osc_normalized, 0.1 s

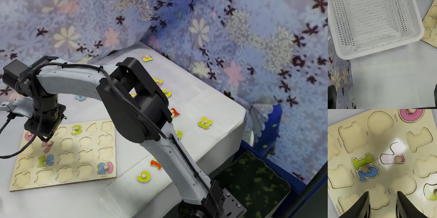R 436 -6 101, 21 22 -95, 67 -74 -3, 29. L 267 275 313, 48 1 -88, 1 -100 0, 98. Camera -130 6 707, 54 -41 -74, -61 -80 0

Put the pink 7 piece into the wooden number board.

[0.000, 0.002, -0.005, 0.000, 0.000, 0.000, 0.42, 0.000, 0.000, 0.000, 0.000, 0.000, 0.000, -1.00]
